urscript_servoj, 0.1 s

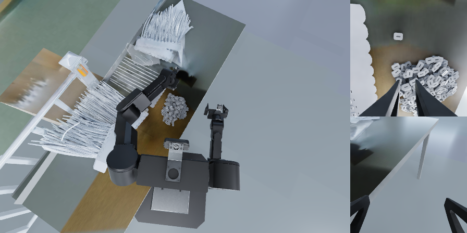R joints 4 6 0 -104 -6 -1 31, 446 -229 73, 93 1 -36, 1 -100 0, 99. L joints 55 -13 -57 64 58 19 -89, 535 66 85, -4 -17 -99, -36 -92 17, 20. Camera -5 4 1212, 29 2 -96, 10 -99 1
servoj([0.0676, 0.0977, -0.0077, -1.8164, -0.0962, -0.0117, 0.5429]) # right
rq_move(2) # right
servoj([0.9621, -0.2250, -0.9951, 1.1189, 1.0209, 0.3301, -1.5500]) # left
rq_move(204) # left

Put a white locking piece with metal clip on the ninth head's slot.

servoj([1.0688, -0.2903, -1.2200, 1.1134, 1.1977, 0.3469, -1.5621]) # left
